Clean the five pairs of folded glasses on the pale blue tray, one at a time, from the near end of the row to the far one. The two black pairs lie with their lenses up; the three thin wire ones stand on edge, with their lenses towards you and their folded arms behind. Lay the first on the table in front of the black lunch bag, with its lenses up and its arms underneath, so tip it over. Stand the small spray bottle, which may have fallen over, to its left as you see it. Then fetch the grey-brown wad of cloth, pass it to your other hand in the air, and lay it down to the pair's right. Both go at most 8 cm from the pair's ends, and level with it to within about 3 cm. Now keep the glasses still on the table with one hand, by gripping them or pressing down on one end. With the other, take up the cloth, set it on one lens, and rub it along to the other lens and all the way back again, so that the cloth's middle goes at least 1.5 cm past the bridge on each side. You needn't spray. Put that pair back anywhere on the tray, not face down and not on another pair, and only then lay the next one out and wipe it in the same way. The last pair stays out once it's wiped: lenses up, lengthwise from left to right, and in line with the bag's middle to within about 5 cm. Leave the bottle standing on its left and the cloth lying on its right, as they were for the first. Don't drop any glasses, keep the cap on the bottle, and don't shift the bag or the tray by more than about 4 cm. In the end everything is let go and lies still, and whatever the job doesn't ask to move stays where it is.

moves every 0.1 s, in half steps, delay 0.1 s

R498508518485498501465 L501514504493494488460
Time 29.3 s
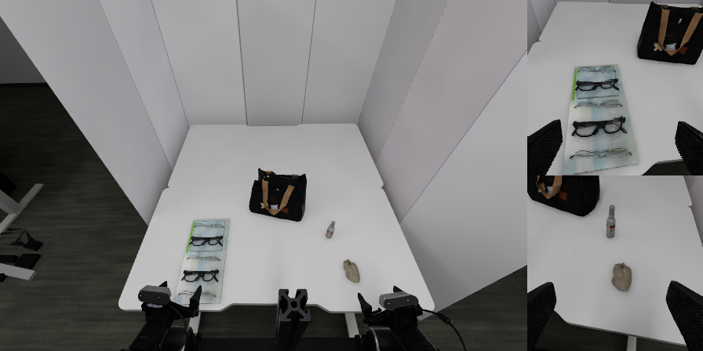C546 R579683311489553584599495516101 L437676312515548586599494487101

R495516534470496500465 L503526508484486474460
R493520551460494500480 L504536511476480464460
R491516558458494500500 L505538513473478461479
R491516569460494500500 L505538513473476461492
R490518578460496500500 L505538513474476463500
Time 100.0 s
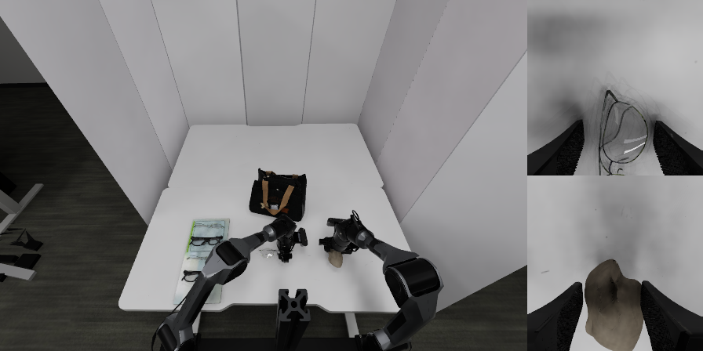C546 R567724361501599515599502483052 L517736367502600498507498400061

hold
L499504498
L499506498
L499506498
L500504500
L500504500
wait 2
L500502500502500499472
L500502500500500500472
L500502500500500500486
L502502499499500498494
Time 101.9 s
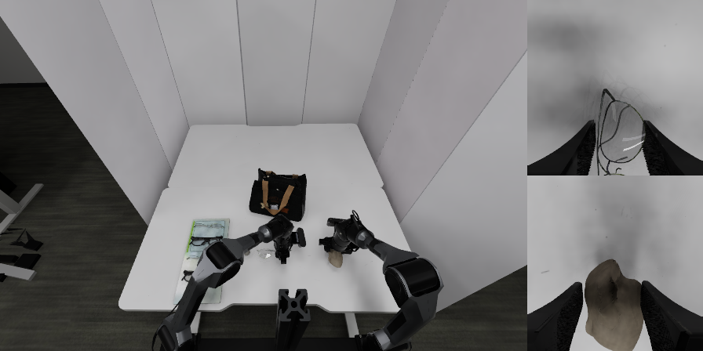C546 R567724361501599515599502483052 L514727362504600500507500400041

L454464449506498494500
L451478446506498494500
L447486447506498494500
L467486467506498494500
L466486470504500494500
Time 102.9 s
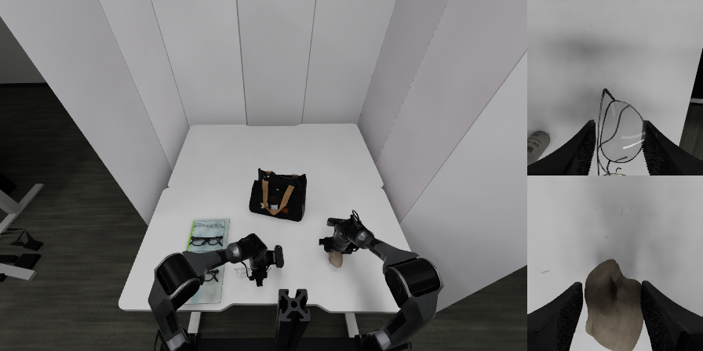C546 R567724361501599515599502483052 L493722341507600502508501400040

L435490462
L455490476
L453490481502498499500
L445490482
L429492475
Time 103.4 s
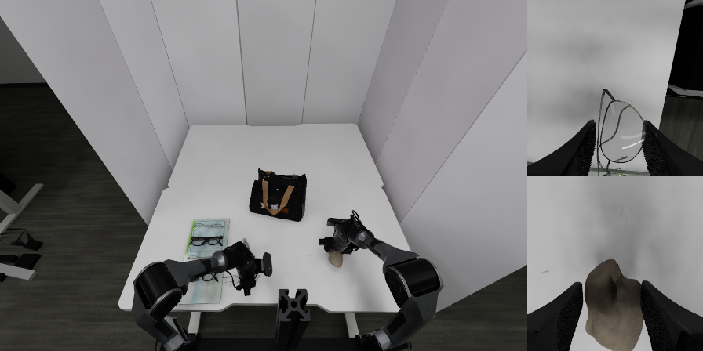C546 R567724361501599515599502483052 L480721332506600501510501400040

L452494483
L448494487502502499500
L441492489500500500500
L424494485
L447494489
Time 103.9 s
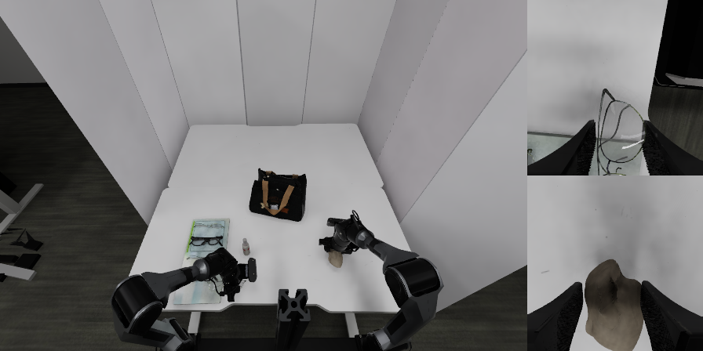C546 R567724361501599515599502483052 L468721329505600501509501400040

L445494490498500501500
L435494491
L420494491496500501500
L443496491
L446508492
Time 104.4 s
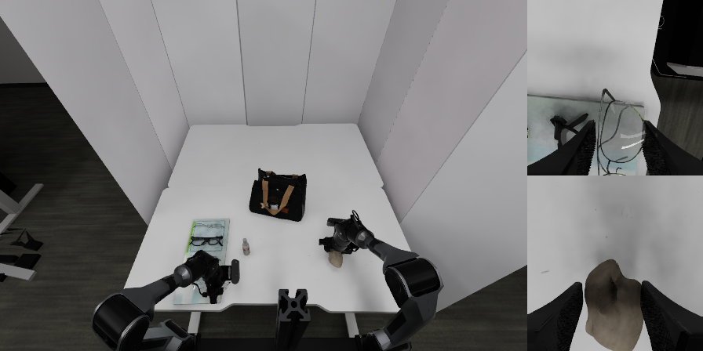C546 R567724361501599515599502483052 L453720327503600501510500400040

L440520494
L435528496498500501500
L456518503
L477524506
L489532506
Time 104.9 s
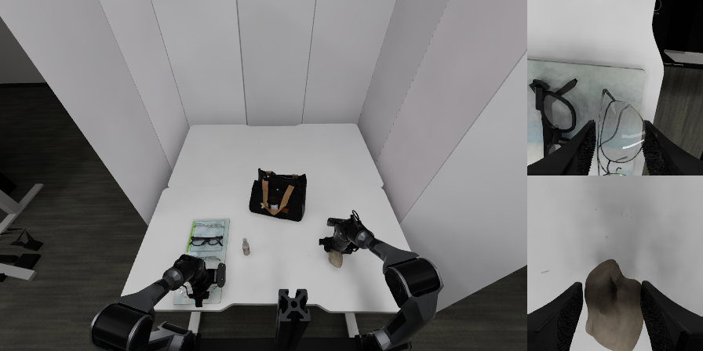C546 R567724361501599515599502483052 L442725326502600499509498400040

L493536505
L495532504
L497526503
L497522503
L497520503
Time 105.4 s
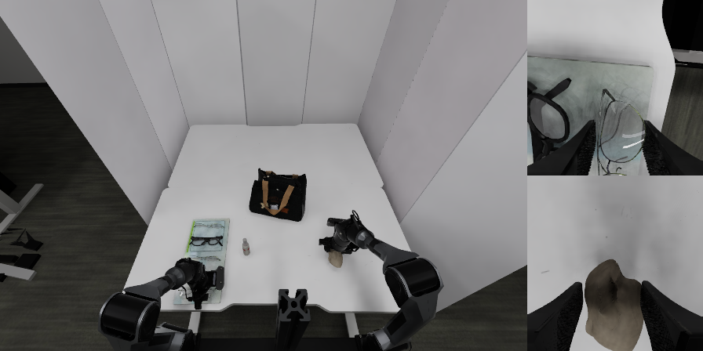C546 R567724361501599515599502483052 L441731326502600499509499400040

L497518503
L499518503
L499516503
L499510503
L499506503
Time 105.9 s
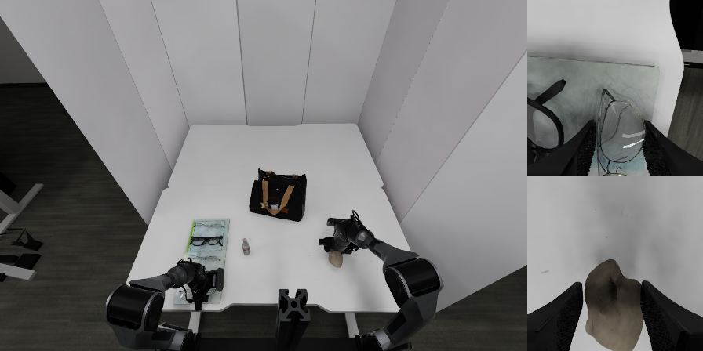C546 R567724361501599515599502483052 L440735326503600499509499400040

hold
hold
hold
L500502500499498498515
L500502500499498498515
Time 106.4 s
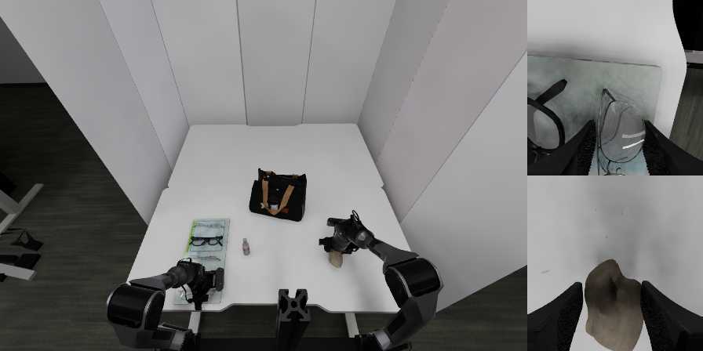C546 R567724361501599515599502483052 L440735326503600499510499400043

L500502500500498500509
hold
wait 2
L499462503
L499422503
L491406529498502501500
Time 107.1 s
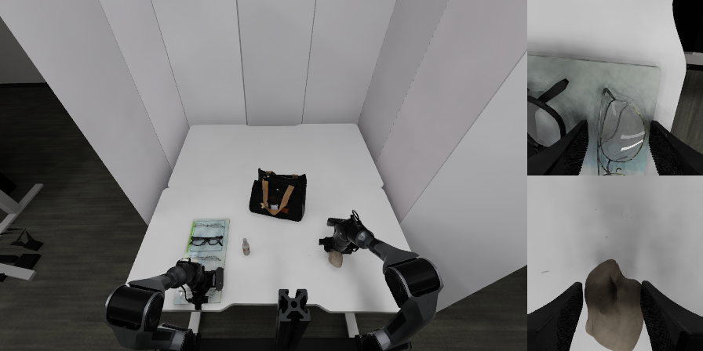C546 R567724361501599515599502483052 L441731327504600500510500401054

L482408549497506503500
L480440556497508503500
L483468547497508503500
L484488533495508504500
L486494526497506503500
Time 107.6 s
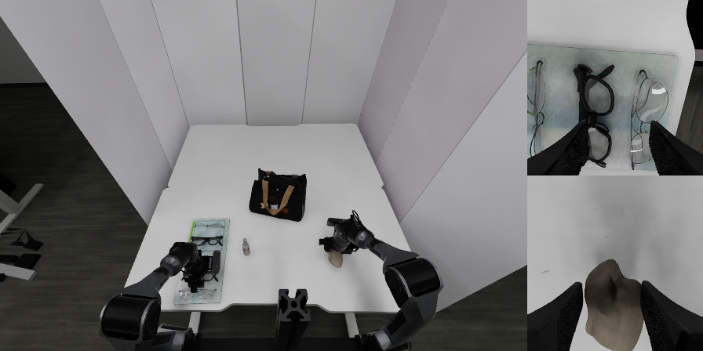C546 R567724361501599515599502483052 L438720336503600499508499400054

L488494521497506503500
L489492517499504503500
L489492517
L491492516499504503500
L492492518499504503500
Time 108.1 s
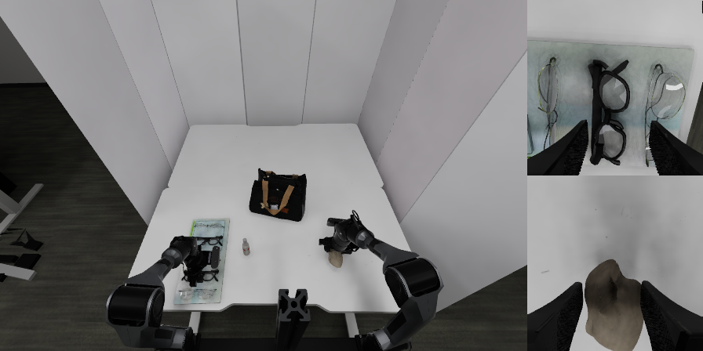C546 R567724361501599515599502483052 L437721341503600498506498400054

L492492513
L494492506
L494492502
L496490499
L496490501
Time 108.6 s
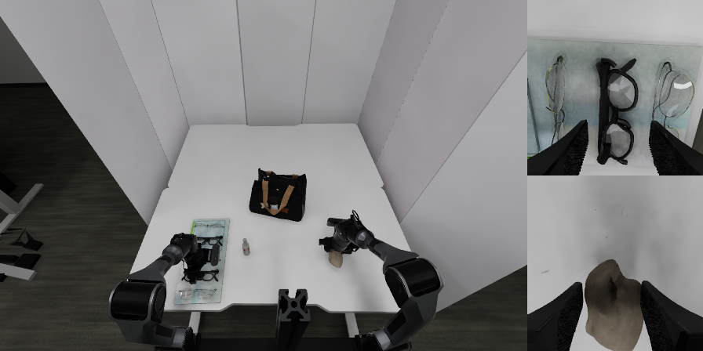C546 R567724361501599515599502483052 L436721342503600498505498400054

L496490501
L496492501
L497494499
L497496499
hold
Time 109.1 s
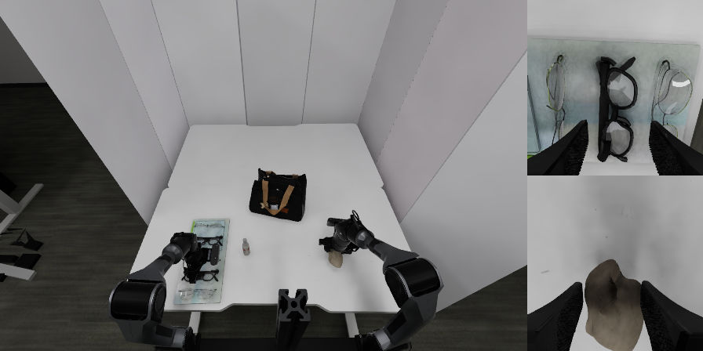C546 R567724361501599515599502483052 L436720342502600497505497400054

hold
hold
hold
hold
hold
L511522502500502500516
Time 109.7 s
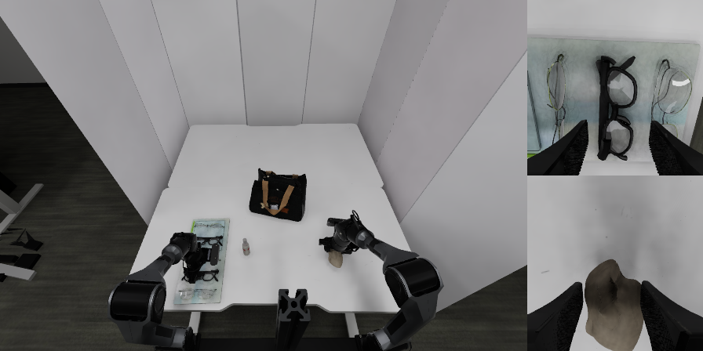C546 R567724361501599515599502483052 L436720343502600497505497400054

L520540503498504501516
L527552503498504501508
L520542503
L513538502
L508536499
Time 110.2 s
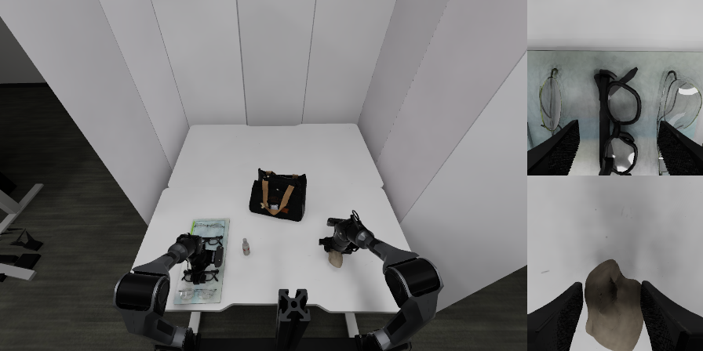C546 R567724361501599515599502483052 L439726343502600497502497400069

L508538499
L508534497
L508530497
L506528498
L506526498
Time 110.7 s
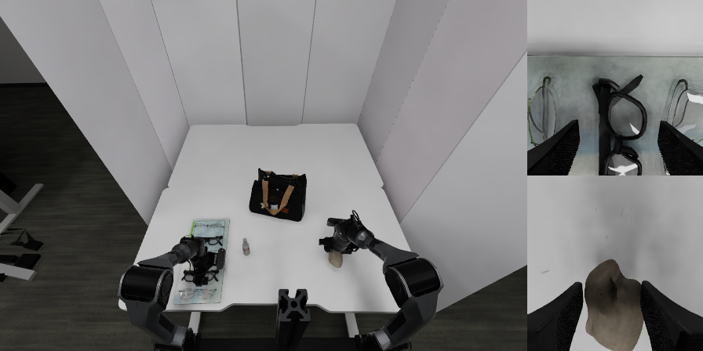C546 R567724361501599515599502483052 L439731343502600497502497400069

L506526498
L507522495
L504518494
L504514494
L503510497
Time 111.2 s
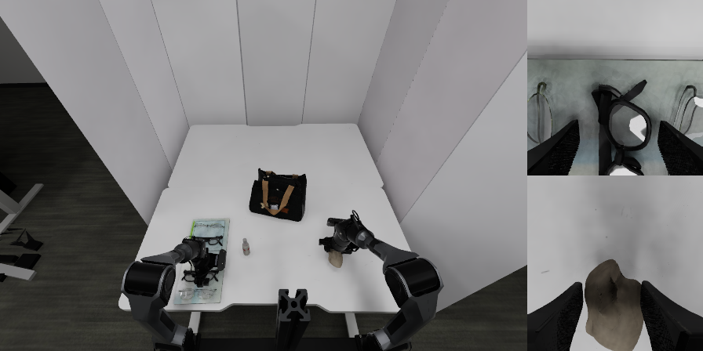C546 R567724361501599515599502483052 L440733344502600497502497400069

L502510495
L502510495
L504510494
L503508497
L501504497
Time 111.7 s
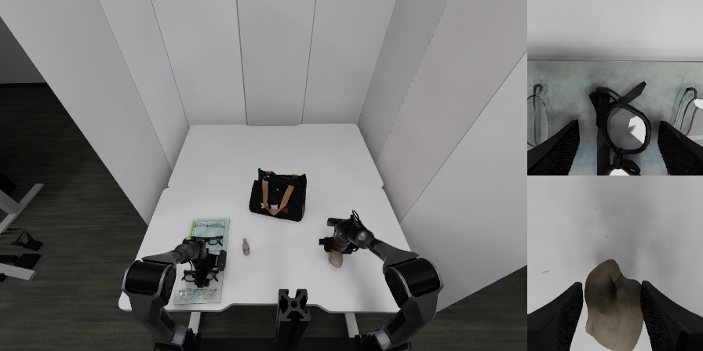C546 R567724361501599515599502483052 L440734343502600497502497400069

hold
hold
hold
hold
L500500500500502500472
L500500500500502500472
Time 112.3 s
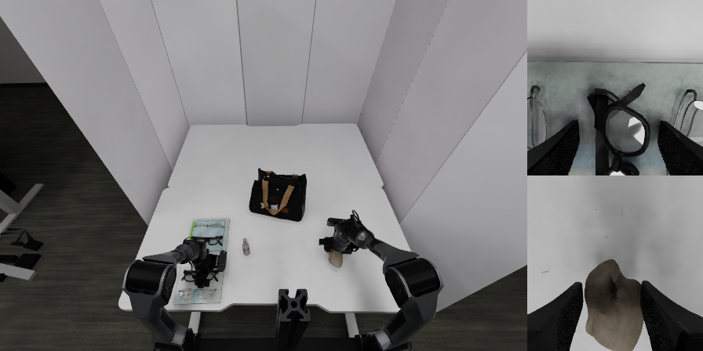C546 R567724361501599515599502483052 L440734343502600496503496400063

L500500500500502500485
L500500500500502500494
L501500502500502500494
L500500500500500500494
L504452501500500500504
L509404501
L546388498502500499500
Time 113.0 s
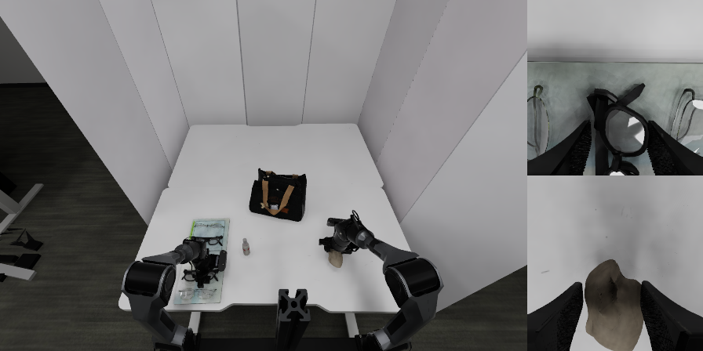C546 R567724361501599515599502483052 L441731343502600497502497400048

L579396495
L593432494501496497500
L590458497501496497500
L585472499501494497500
L559482500
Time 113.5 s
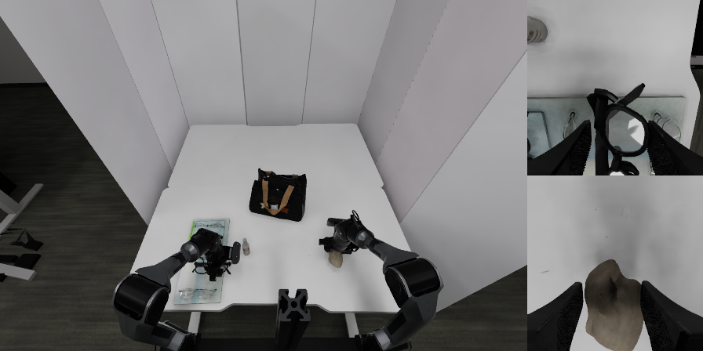C546 R567724361501599515599502483052 L457716343503600499500499400048

L561488504499496498500
L569490507
L582488509501496497500
L562490507
L561494510
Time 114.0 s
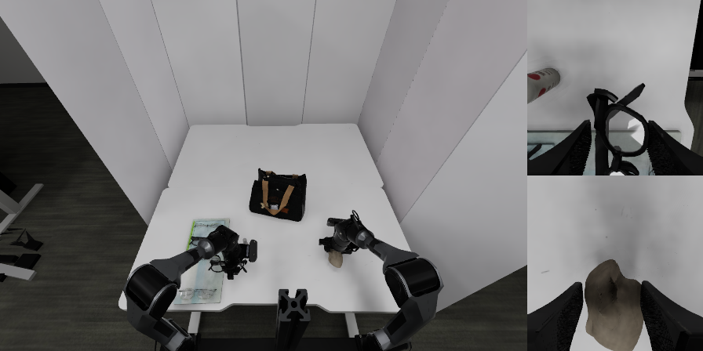C546 R567724361501599515599502483052 L473715344505600500500500400048

L569496514501496497500
L581496518
L560496514
L559498517
L565502521502496499500
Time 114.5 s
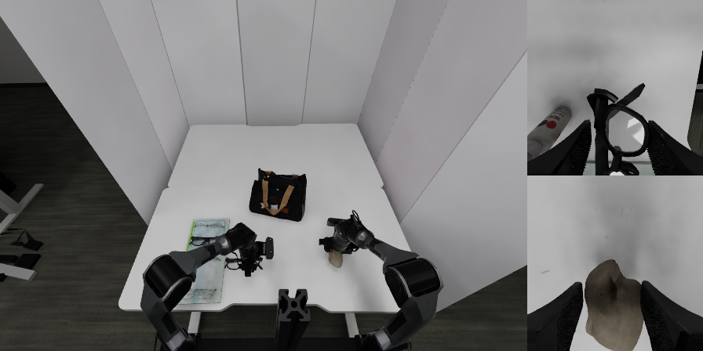C546 R567724361501599515599502483052 L486716347506600500501500400048

L577504525
L558502519
L559504521501496497500
L565506526
L575508532501498497500
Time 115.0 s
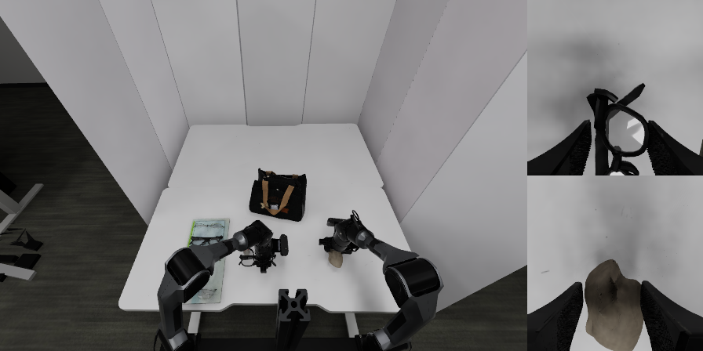C546 R567724361501599515599502483052 L501719352507600502501502400048

L558504524
L552514526
L553522530
L557528535
L543520525499496503500
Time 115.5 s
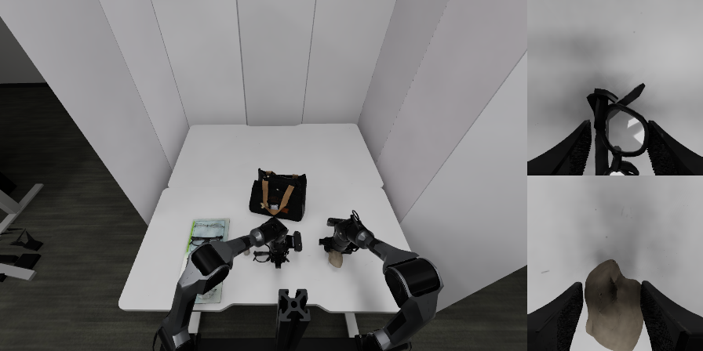C546 R567724361501599515599502483052 L512724358507600502501502400048

L525524521497496503500
L512526517496496506500
L505528515496498506500
L501524515496498506500
L499516515
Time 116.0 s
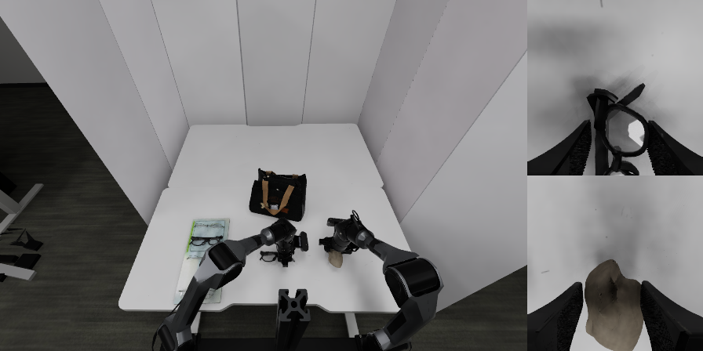C546 R567724361501599515599502483052 L518733361503600499501499400048

L499510515497498503500
L499506515
L498504513
L498504513499498503500
L498504513
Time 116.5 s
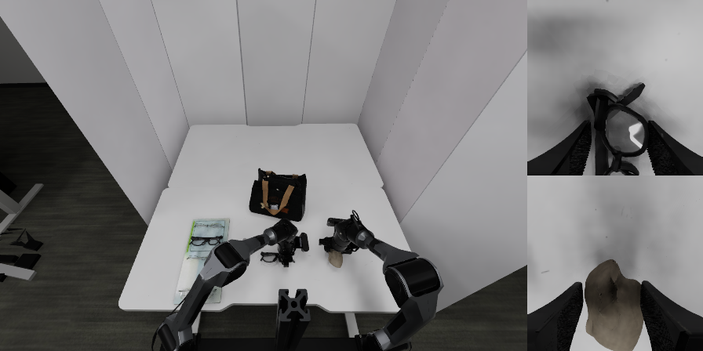C546 R567724361501599515599502483052 L518737362501600497502497400048

L498500511
L495500508
L493500509
L492500507
L492500507
L492500507
L494498506
L495498504
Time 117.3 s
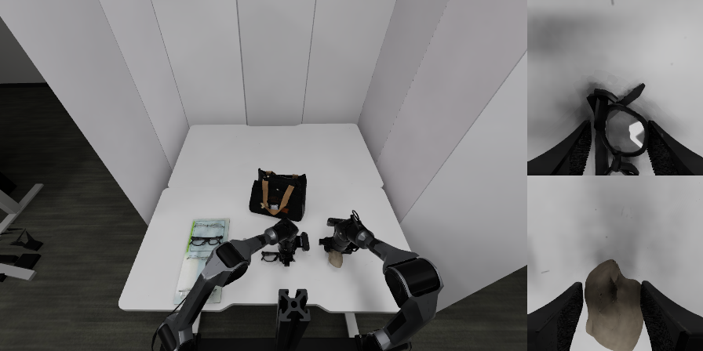C546 R567724361501599515599502483052 L519737363501600498502498400048

hold
hold
hold
hold
L500500500498500501518
L500500500498500501518
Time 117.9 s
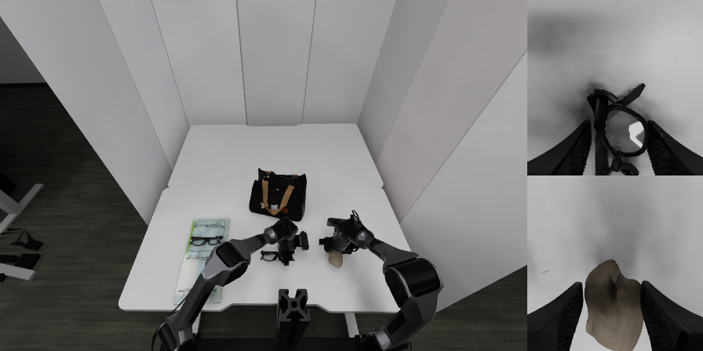C546 R567724361501599515599502483052 L518737364500600497503497400055

L502498499500500500511
hold
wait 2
L502468499504498494500
L501438497507496489500
L501420497507494485500
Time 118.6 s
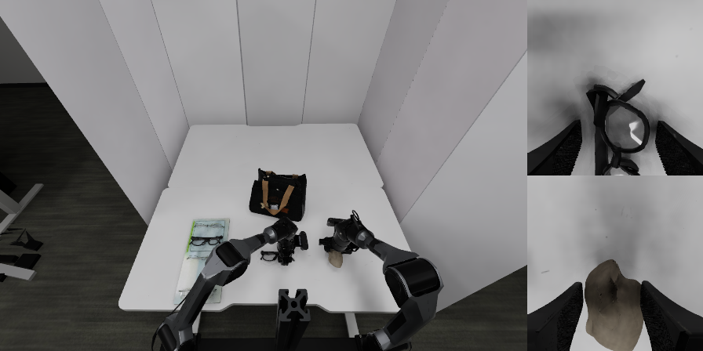C546 R567724361501599515599502483051 L517734363501600497503497400065

L499432492509488478500
L495454487509480471500
L494478483509474465500
L494488483510470462500
L495490485508468463500
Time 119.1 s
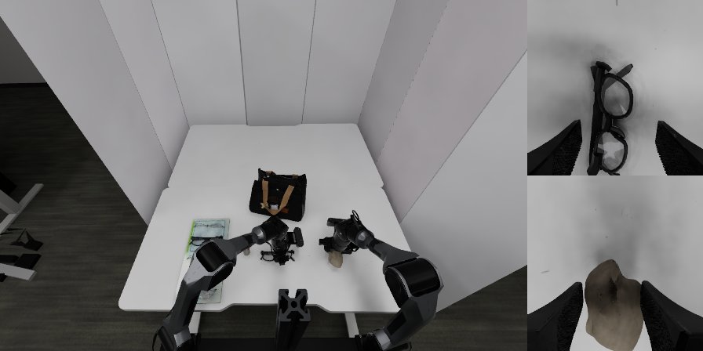C546 R567724361501599515599502483051 L513726360516599504513502401065

L495488485508464463500
L495488485506462464500
L493486488506462464500
L492486490509462465500
L491486493509462465500
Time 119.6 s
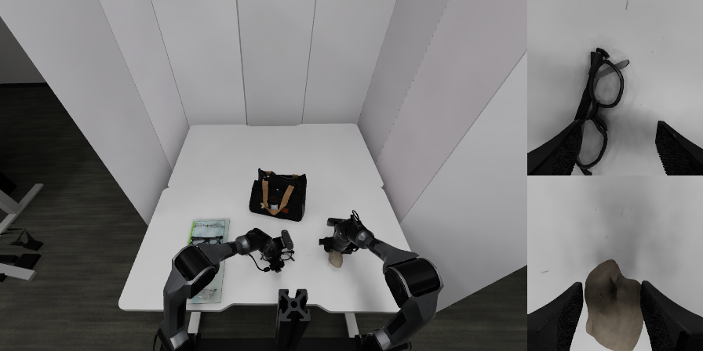C546 R567724361501599515599502483051 L510726356532594513533502406065

L490486495509460467500
L489486498509460467500
L487484500512460468500
L487484500514460467500
L485484501514460469500
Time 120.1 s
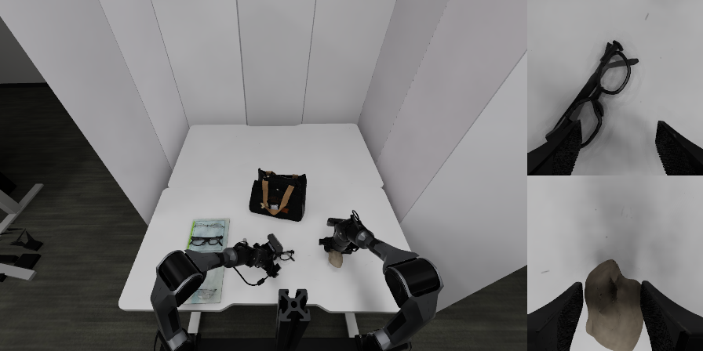C546 R567724361501599515599502483051 L505726353544585528555499416065

L486484503514460469500
R469502496 L486484507515464471500
R440504494 L486484509516466475500
R430504493 L490484508515472477500
R423508492 L489484510516474479500
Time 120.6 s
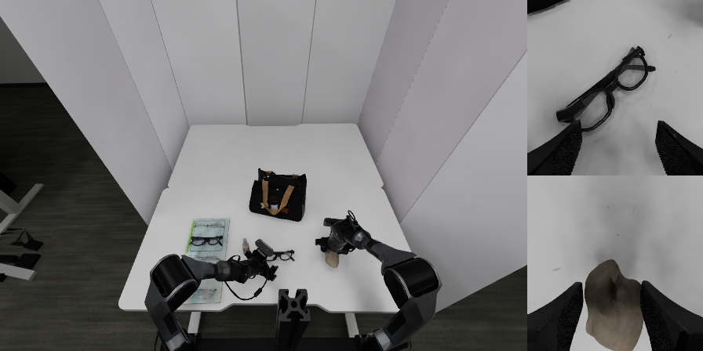C546 R562724361500599516599503483051 L501726352548575546572496431065

R421512492 L485484512517472481500
R427512492 L487486511517474481500
R435512491 L485488512515476484500
R447510494 L486492509514480486500
R455510493 L488494509511482490500
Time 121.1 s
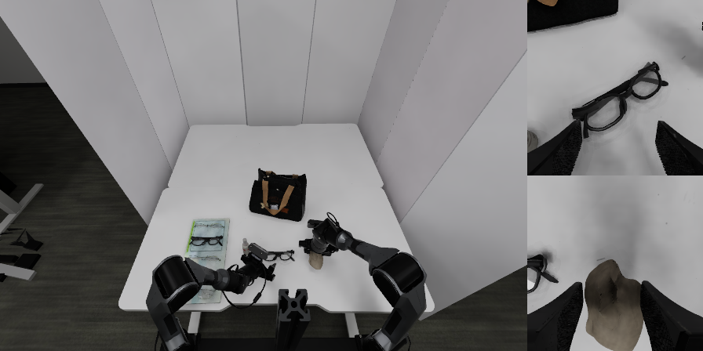C546 R547724360500599516599503483051 L499724353547564560581495442065

R462510495 L488494509509484490500
R471510496 L489496506508486493500
R475510496 L491496505506488494500
R482508496 L493496505506490494500
R489508498 L489496506510486492500
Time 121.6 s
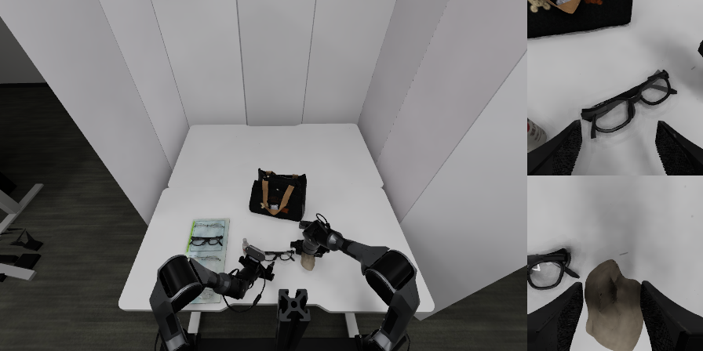C546 R539725359500599516598503483051 L497724354545559567585495448065

R495508498 L484496508514482491500
R499508498 L480496509517480489500
R499508498 L482494509516482490500
R499508498 L488492507511488494500
R499508498 L493492505507492495500
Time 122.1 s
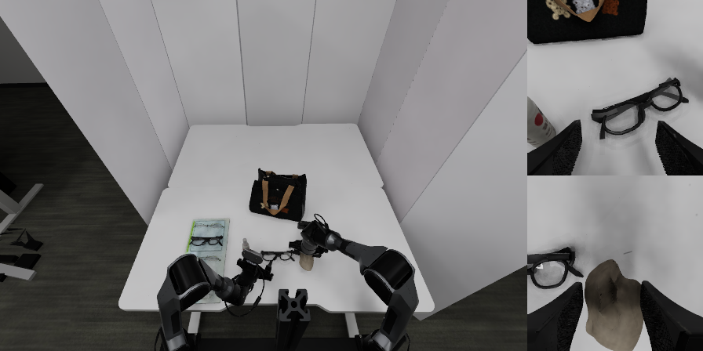C546 R538725359500599516598502483051 L495724355541552575589495455065

R500506500 L495496504503496497500
L496496501
L496496501
L496498501
hold
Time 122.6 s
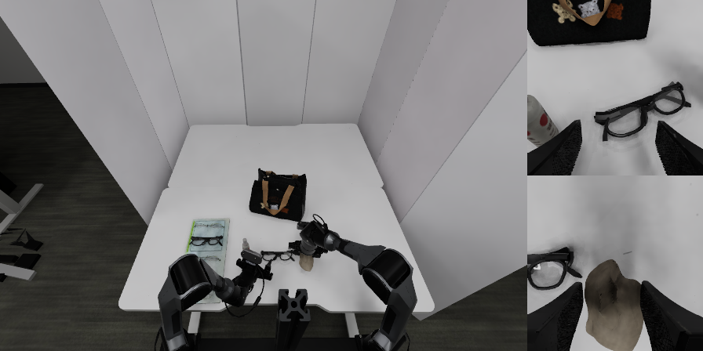C546 R538726359501599515599501483051 L494724355540550577590495457065

hold
hold
hold
L500500500500500500460
L500500500500500500460
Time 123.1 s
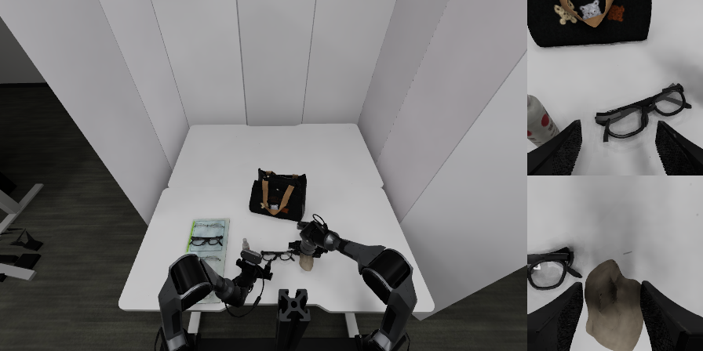C546 R538726359501599515599501483051 L494724355540549577590495457051

L500500500500500500460
L500500500500498500469
L500500500500500500482
hold
hold
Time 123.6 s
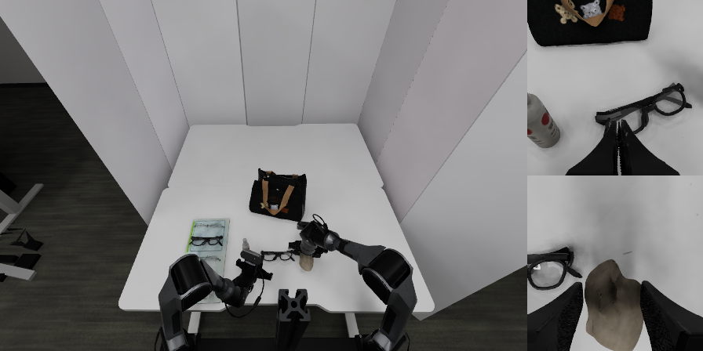C546 R538726359501599515599501483051 L494724355539550577590495457000

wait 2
L499508520
L500514534
L502514540
L506506530
L508508523
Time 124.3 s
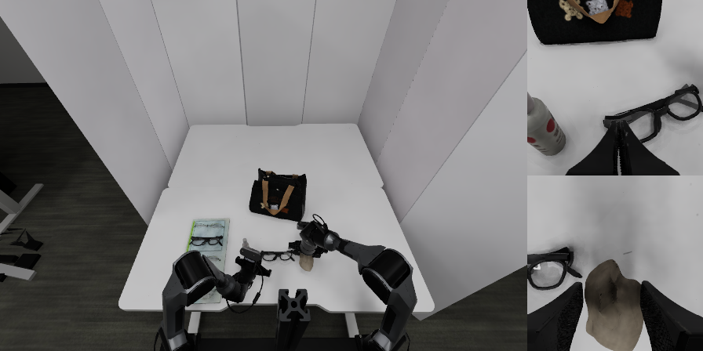C546 R538726359502599515599501483051 L493726360538550578591495458000

L509510520
L509510520
L511508517
L509506518
L508506516
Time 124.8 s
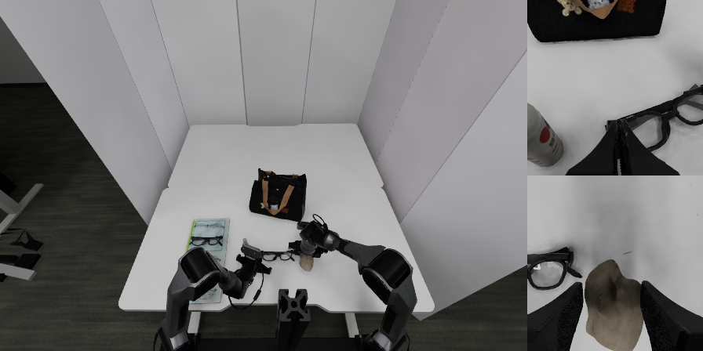C546 R538726359502599515599501483051 L493729362539551577591495458000

L509506518
L507502514
L508498510
L506494506
L506494506
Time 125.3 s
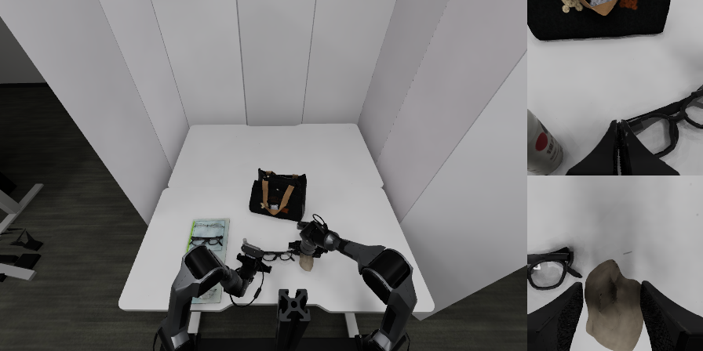C546 R538726359502599515599501483051 L493731364538551577591495458000

L508494505
L508494505
L506496504
L503498501
hold
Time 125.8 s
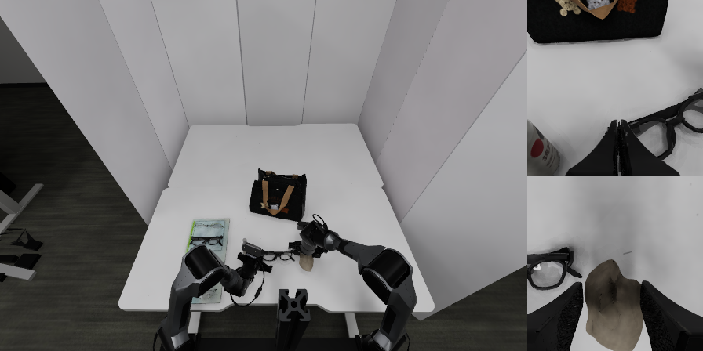C546 R538726359502599515599501483051 L494731365539550577590495457000

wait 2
R473500514
R448502527
R444502529
R442504527500502500490 L500504500
R446504526 L497506499
